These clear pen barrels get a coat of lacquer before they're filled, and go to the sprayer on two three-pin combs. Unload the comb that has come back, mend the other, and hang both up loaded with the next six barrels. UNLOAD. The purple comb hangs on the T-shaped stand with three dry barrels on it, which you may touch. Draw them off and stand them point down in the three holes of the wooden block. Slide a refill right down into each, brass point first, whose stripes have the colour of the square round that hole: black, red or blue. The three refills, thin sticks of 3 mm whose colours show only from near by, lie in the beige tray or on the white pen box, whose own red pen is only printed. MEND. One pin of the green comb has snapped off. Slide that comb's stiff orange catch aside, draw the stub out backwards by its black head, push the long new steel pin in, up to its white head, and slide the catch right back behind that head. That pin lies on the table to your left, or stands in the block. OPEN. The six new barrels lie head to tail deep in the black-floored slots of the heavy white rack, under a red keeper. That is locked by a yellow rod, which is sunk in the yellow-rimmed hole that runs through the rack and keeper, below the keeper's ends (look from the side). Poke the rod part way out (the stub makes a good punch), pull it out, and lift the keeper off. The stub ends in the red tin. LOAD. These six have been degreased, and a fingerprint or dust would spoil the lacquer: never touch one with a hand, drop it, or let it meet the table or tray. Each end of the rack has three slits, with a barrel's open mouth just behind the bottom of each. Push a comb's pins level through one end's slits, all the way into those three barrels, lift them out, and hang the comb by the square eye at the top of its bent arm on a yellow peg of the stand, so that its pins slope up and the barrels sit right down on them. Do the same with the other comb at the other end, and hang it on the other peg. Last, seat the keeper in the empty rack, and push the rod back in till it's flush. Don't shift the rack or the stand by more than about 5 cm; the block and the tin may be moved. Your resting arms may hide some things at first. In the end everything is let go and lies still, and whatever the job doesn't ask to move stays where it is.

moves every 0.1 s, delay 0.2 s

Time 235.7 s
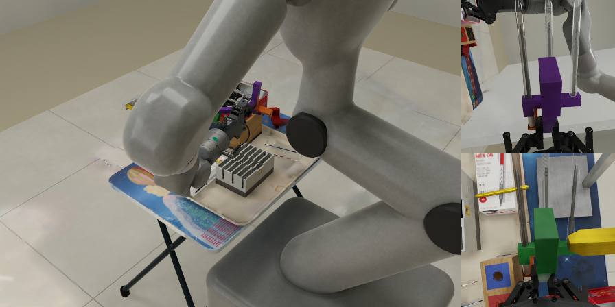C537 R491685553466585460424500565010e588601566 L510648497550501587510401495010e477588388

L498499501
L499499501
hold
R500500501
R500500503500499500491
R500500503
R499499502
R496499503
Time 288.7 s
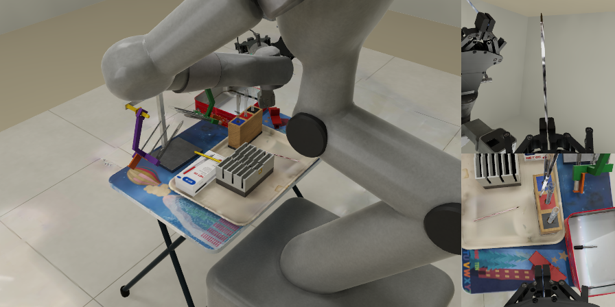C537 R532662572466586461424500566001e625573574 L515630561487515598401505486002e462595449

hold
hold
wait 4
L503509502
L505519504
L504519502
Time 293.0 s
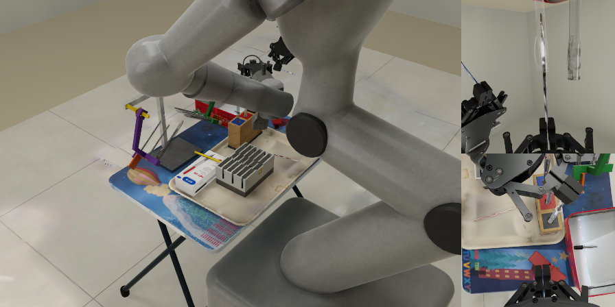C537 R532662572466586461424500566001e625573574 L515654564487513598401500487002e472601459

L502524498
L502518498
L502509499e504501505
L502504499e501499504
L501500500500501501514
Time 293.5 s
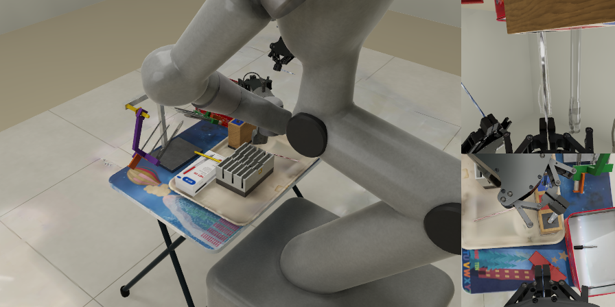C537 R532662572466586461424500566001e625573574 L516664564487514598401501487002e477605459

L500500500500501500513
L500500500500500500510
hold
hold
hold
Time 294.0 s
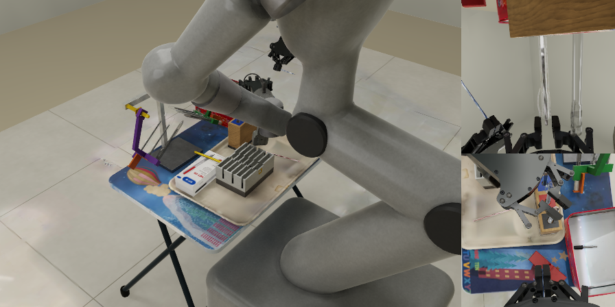C537 R532662572466586461424500566001e625573574 L516664564487514598401500487013e477604460

hold
L500489499
L498477498
R505480486499502499499 L493478494497500486500
R509460472498505498499 L490487489493500472500
R506459472492506509499 L488492486492499467500
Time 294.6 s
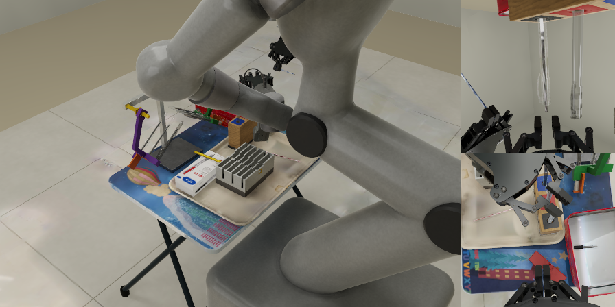C537 R533659570466585460426501567001e626569574 L516659562489517598401508487013e473602457

R500468477486507521499 L488493486492497467500
R499478485484509524499 L488495485491495468500
R497480488483509523499 L489496485490494468500
R492484491482509523499 L489498485489493469500
R487485494482509524499 L489498485488492469500
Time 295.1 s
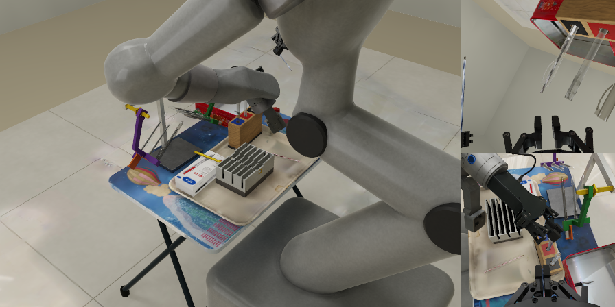C537 R529640559434556450436494577001e633556573 L512658554500539592424560475013e462596444

R481486493481508525499 L490500484487490469500e497498467
R479487494480507526499 L489499484487489470500e500499469
R470488489484506518499 L491500484486488471500
R461488484488505511499 L490500485486487473500
R454489475493502505499e487538486 L490501485485486474500
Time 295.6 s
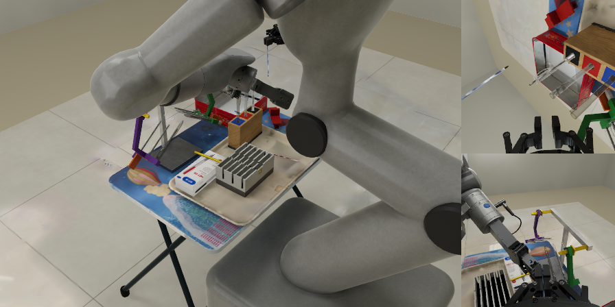C537 R519632556414507450450496586001e631573569 L507659546512558581472580447013e460594430

R451496467496500501499e484538486 L490502484484485474500
R469495480 L490501484483483475500
R490495493 L490502484482483476500
L490501485482482478500
L488502485481481479500e507507494
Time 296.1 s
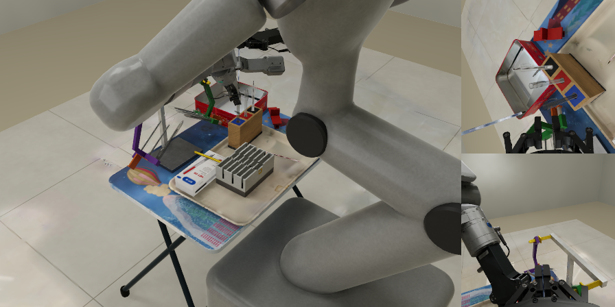C537 R502629546412500452452500588001e626587564 L504660538523573565526559424013e460594424

L489502484480480480500e508508497
L490502485479479481500
L491501486479479483500
L490501486479479484500
L494501492488487491500
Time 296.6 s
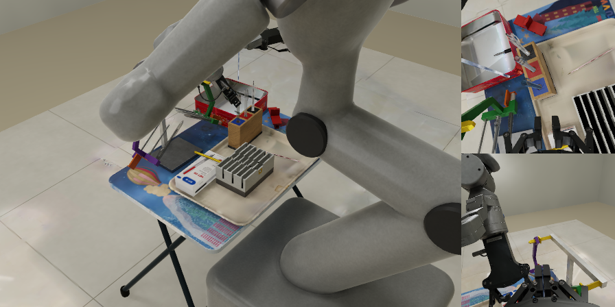C537 R502629546413500452452500587001e626587564 L498661529531584544568513427013e462596423

L497500499497496498500
hold
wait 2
R499510496
R498519491
R498517495
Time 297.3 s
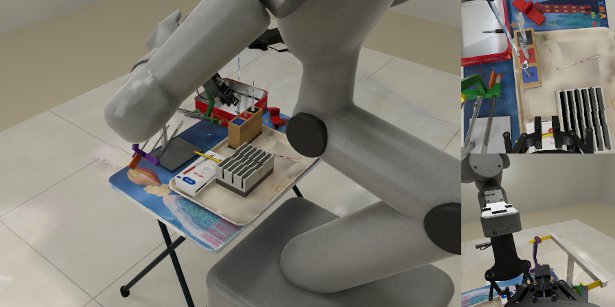C537 R502630545413500451451500587001e626587564 L497662527533586539576500435013e463597424

R498511501
R499505503
hold
hold
hold
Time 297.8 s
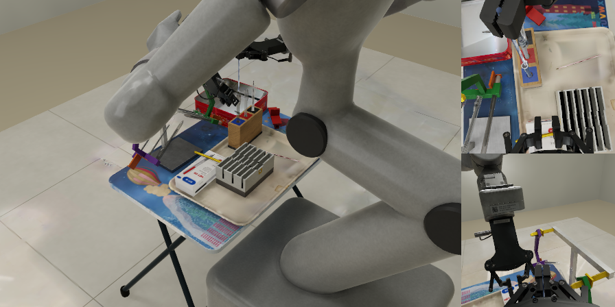C537 R502636544413500451451500587001e624591562 L497662527533586539576500435013e463597424

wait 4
R499499500
R499499501
R499502501
R500505501
R500506501
R500506501
R500508501
R500511501
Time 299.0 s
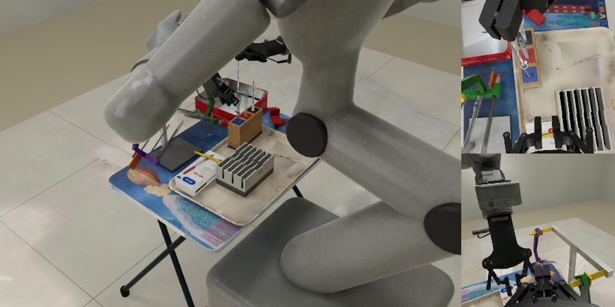C537 R502638545413500452452500587001e623592561 L497661527533586539576500435013e463597424

R500513500
R500513500
R500508500
R500503500
hold
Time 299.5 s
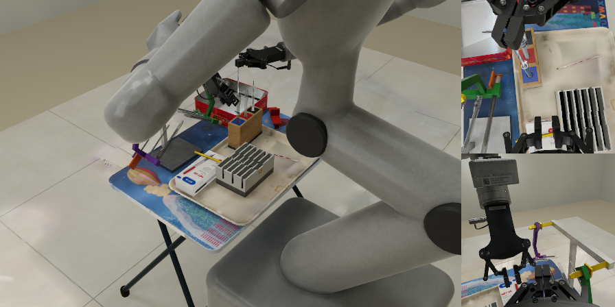C537 R502643545413500452452500587001e622595560 L497661527533586539576500435013e463597424

hold
R499508500500509500499
R499517501500518500499
R502521496499520500499
R502520497499520500499
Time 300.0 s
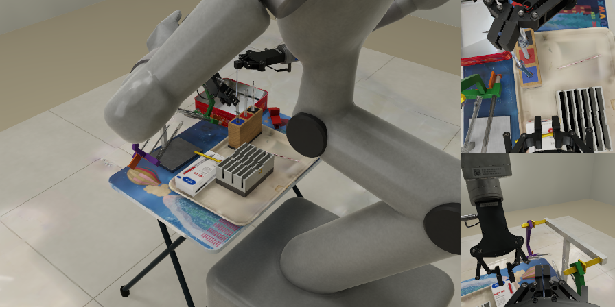C537 R501646546407500463463499593001e623597556 L497661527533586539576500435013e463597424

R501519498498521500499
R501519499498521500499
R501520499499521500499
R502521501499521500499
R502519500499513500499
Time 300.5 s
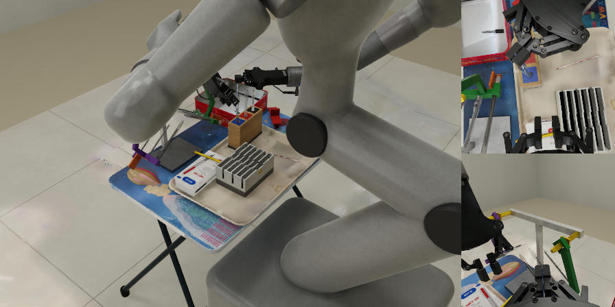C537 R501656546400500499499499600001e626603543 L497661527533586539576500435013e463597424

R502517500499504500499e493509484
R501510503
R500503504
R500499503500501500514
R500499503500501500513
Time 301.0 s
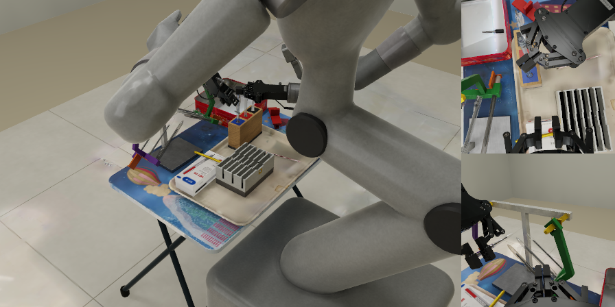C537 R501663545400500510510500600001e624607533 L497661527533586539576500435013e463597424

R500499502500501500510
hold
hold
hold
hold
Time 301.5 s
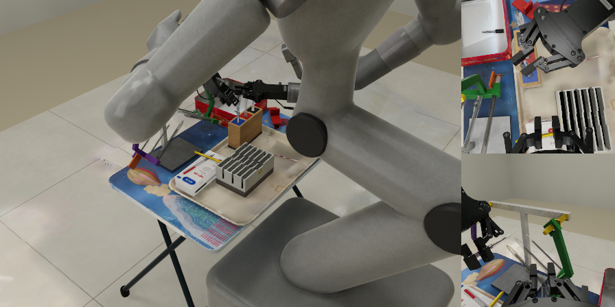C537 R501663545401500510510500599013e625607533 L497661527533586539576500435013e463597424

R511496500
R522492499
R527500499513499491500
R525508500525498482500
R522512501529496480500
R521514500528495480500
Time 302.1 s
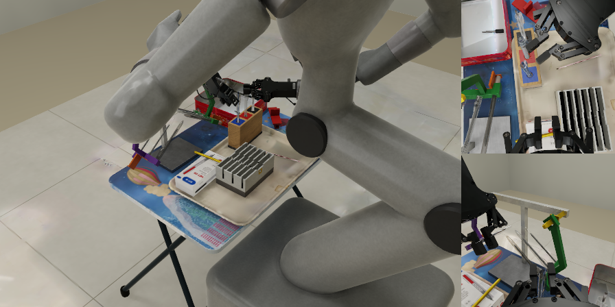C537 R510663545401511510508481598013e632601535 L497661527533586539576500435013e463597424

R520516500528493480500
R519516498528490479500
R518516499527488480500
R517516497525486480500e506486512
R518519495524484480500e503488514
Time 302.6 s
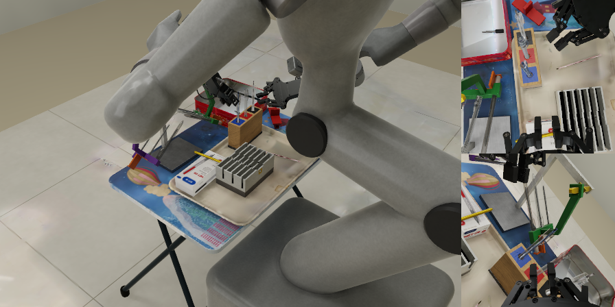C537 R519672545410542510479436574013e640592540 L497661527533586539576500435013e463597424

R517517497524483480500
R517518497523481480500
R515516497522480481500
R515517496520478481500
R514516495519476481500
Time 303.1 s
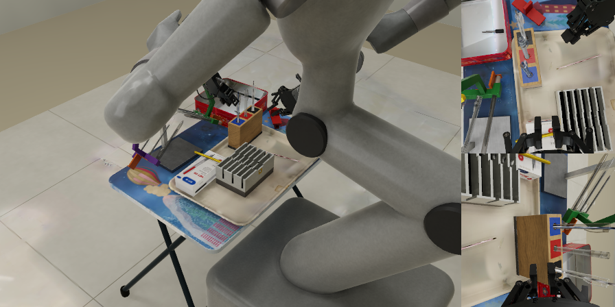C537 R529682543428569508435429529013e639587548 L497661527533586539576500435013e463597424

R514516495518475481500
R513516493516474481500
R513515491514472481500
R512514490512472482500
R510513487510471483500
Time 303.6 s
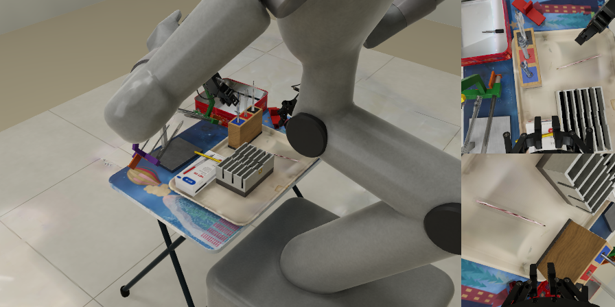C537 R538692539455589505414458473013e632589556 L497661527533586539576500435013e463597424

R510514485509470482500
R509513485507470482500
R507511483505470483500
R507510483503469483500
R506511481501468483500
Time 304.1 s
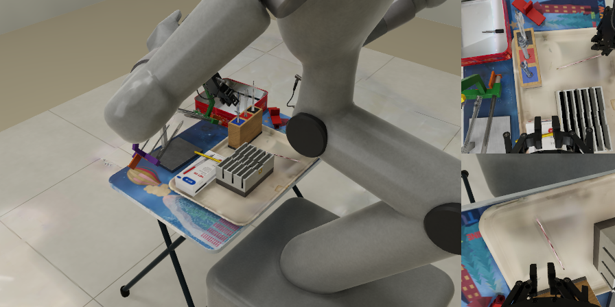C537 R545699531485599501433491426013e621596558 L497661527533586539576500435013e463597424

R501506490500482490500
R497502498500495497500
R501501502
hold
hold
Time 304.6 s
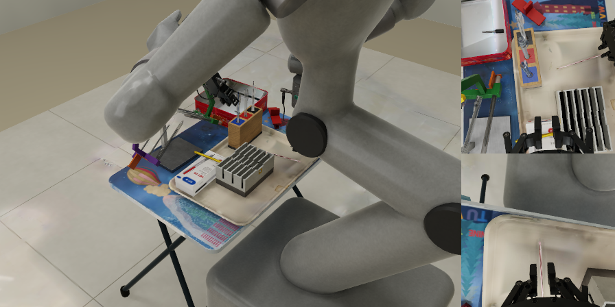C537 R546701526500600499455499410013e612602558 L497661527533586539576500435013e463597424

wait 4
R500508501
R500516501
R499520499
R499520498
R499517498
R499515499
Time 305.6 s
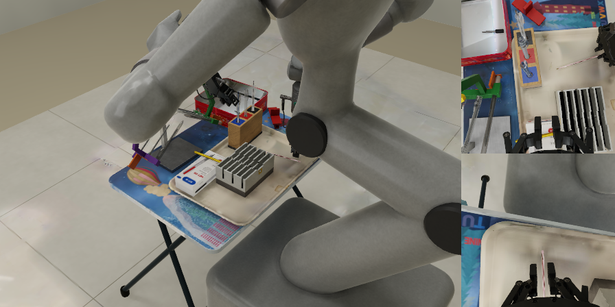C537 R547708527501600500456500410013e610604557 L497661527533586539576500435013e463597424

R499511499
R499508499
R498504499
R499505500
R499503500500501501495
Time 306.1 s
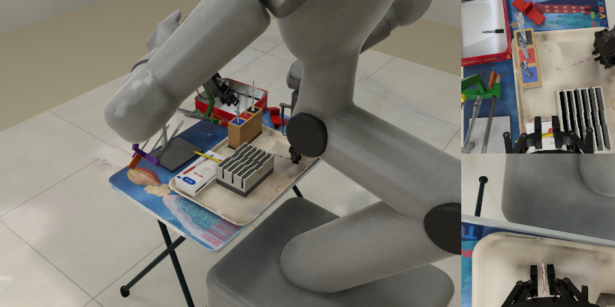C537 R547713526501600500456500410011e608605556 L497661527533586539576500435013e463597424

R500503500500501501495
R500500500501501501495
R502499499
R501499499
hold
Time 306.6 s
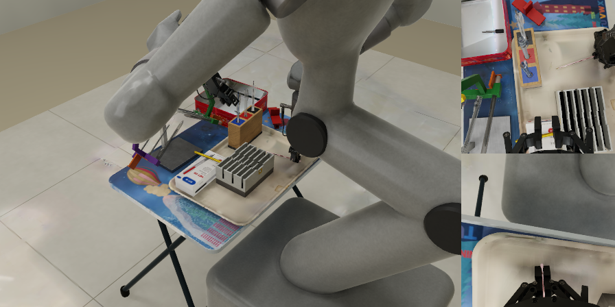C537 R547713526500600500456500410001e609605556 L497661527533586539576500435013e463597424

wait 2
R500495499
R500490499
R500487500
R499487500
R502478506
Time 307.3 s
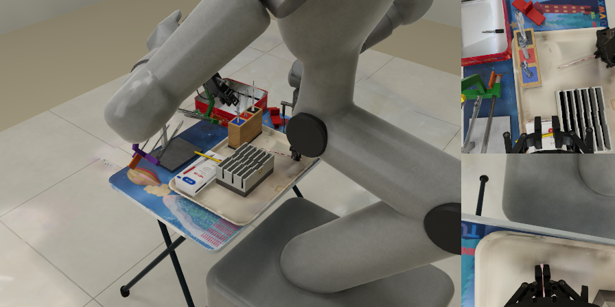C537 R547710526500600500456500410001e610604557 L497661527533586539576500435013e463597424

R505469512
R504479511
R501493504
hold
hold
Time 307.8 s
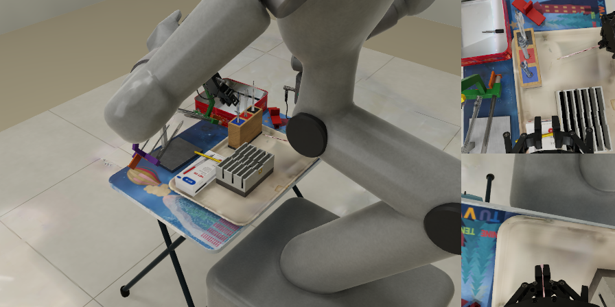C537 R549701529500600500456500410001e613600560 L497661527533586539576500435013e463597424

hold
R492487493499492500500
R485475486499484500500
R473477479500481501500
R469484474500481501500
R467493470499481501500
R468499472500480501500
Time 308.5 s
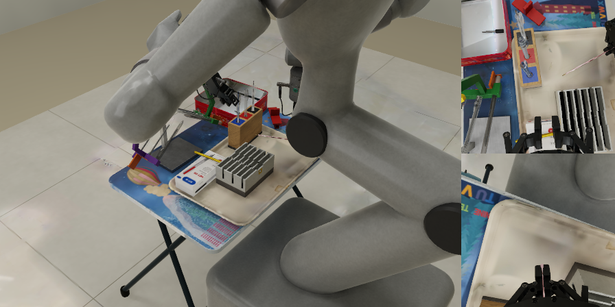C537 R541693522501600500479500402001e607602560 L497661527533586539576500435013e463597424

R480505484501488501500e467504504
R491509495500497501500e479497510
R498512504
R500512504
R500507501
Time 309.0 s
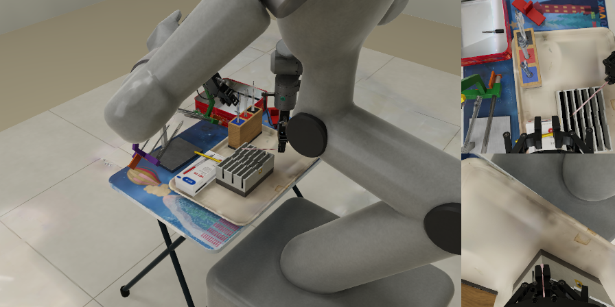C537 R533695515500600499496499400001e595606559 L497661527533586539576500435013e463597424

R499503500e494499502
R499501500501500500509e495499503
R499500501501499500509
R499500500500499500506
hold
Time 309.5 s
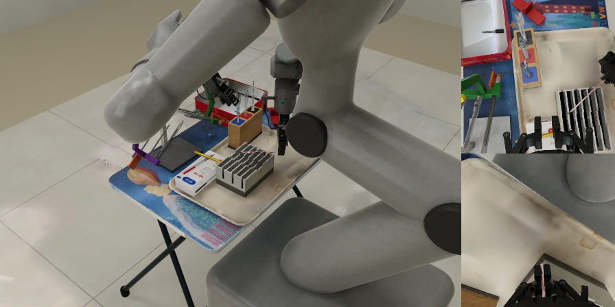C537 R534697515500600500496500400008e594605560 L497661527533586539576500435013e463597424

hold
hold
R501504500
R503507500
R503505500
R502502499
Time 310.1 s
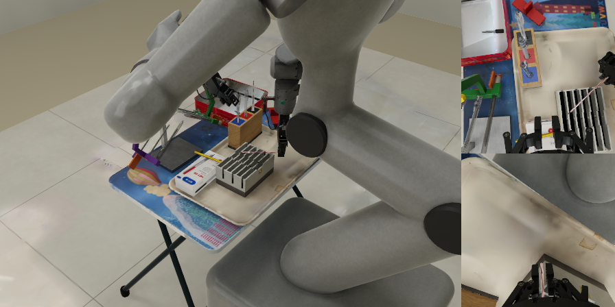C537 R534698515500600500496500400008e594605560 L497661527533586539576500435013e463597424

R501501499500501499491
R501501499500501499491
hold
hold
hold
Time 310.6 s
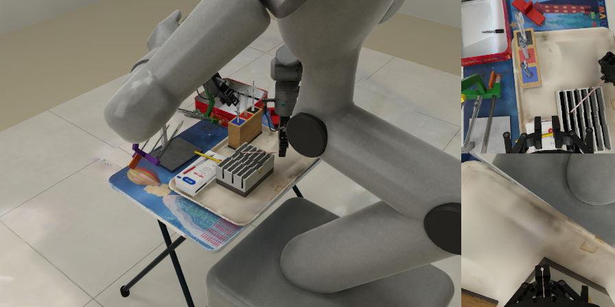C537 R534699515501600500496500400001e594605561 L497661527533586539576500435013e463597424

hold
R500490500
R500480500
R503472508495513508500e525481519
R506469517491526514500e549467525
R510469527489531514500 L505500508
R509469523486531513500 L511499517
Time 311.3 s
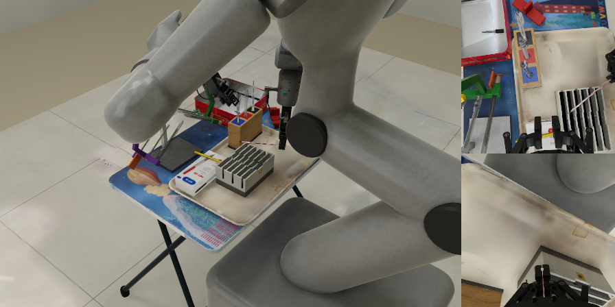C537 R534689518490599494477491403001e602598565 L497661527533586539576500435013e463597425

R508469525484531512500 L514499522
R507469525482530511500 L514499521
R503469526481529510500 L508500512
R501469526479528509500 L502500504
R497469525477527508500 L498501500
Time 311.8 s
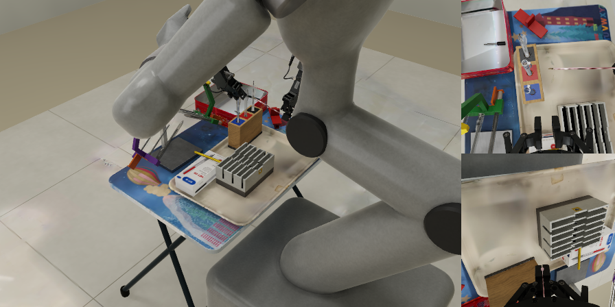C537 R536673528460588476436454438001e625575572 L503661535534586539576500434013e465600432

R496470525477526506500
R493470525475524505500
R491470523473523505500
R489471523472521504500
R488471521471519504500
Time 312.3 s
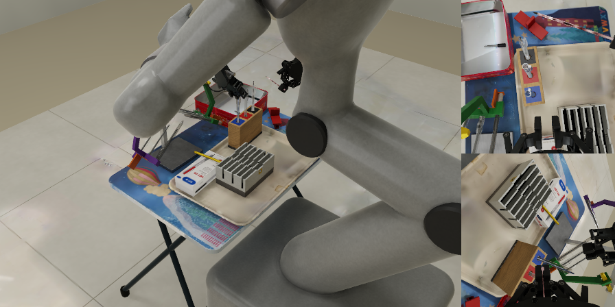C537 R531656538435567463428431501001e632558574 L503661535533586539576500435013e465600433

R485470521469517504500
R483470521468516503500
R481471520467514503500
R480471518467512503500
R477473517466509502500
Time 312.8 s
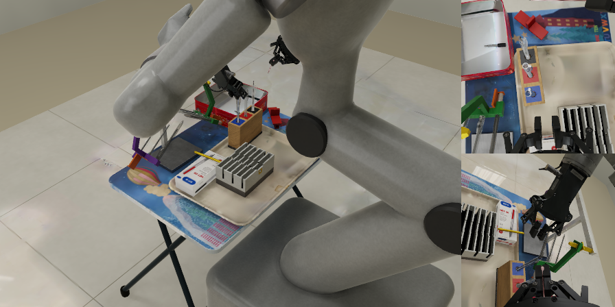C537 R524640547419537454441447561001e631558574 L503661535533586539576500435013e465600433

R474474515465507502500
R469481510465505503500e487543495
R465488505465503503500e481551492
R478495503479502502500
R492499501495500502500
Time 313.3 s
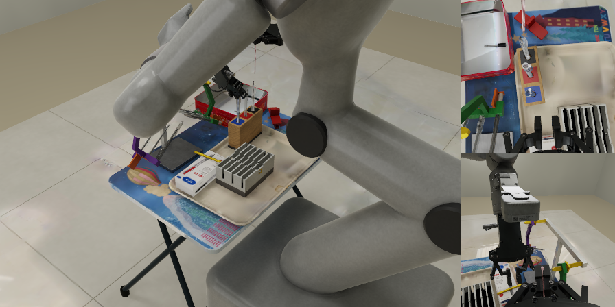C537 R510628554413503452451497587001e628570573 L503661535533586539576500435013e465600433

R499499502
R499498500
hold
hold
hold
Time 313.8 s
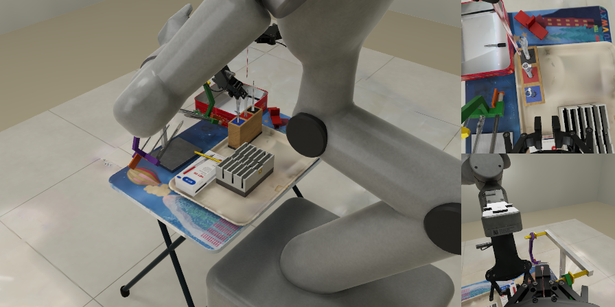C537 R508628554412500452452500588001e625577572 L503661535533586539576500435013e465600433

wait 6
R500506499
R499511496
R499515495
R500516494
R501515496
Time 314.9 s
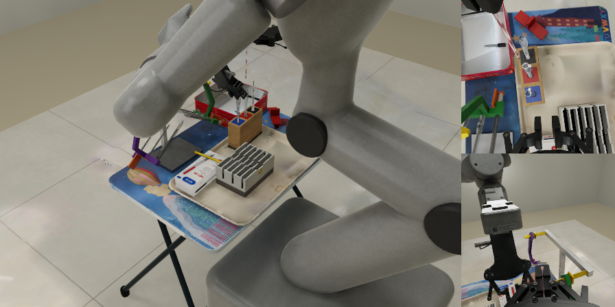C537 R507631553413499452452499587001e624579571 L503661535533586539576500435013e465600433

R502514498
R502509499
R501505498
R501503498
R501503498
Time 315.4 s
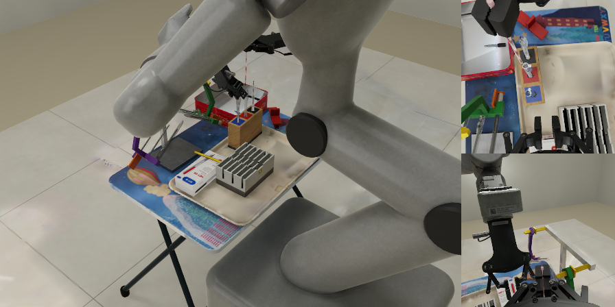C537 R507635553412499452452499588001e623582570 L503661535533586539576500435013e465600433

R501503498
R501503498
R501503498
R501502499
R501502499
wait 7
R500500499
R500503499
R501505500
R501506501
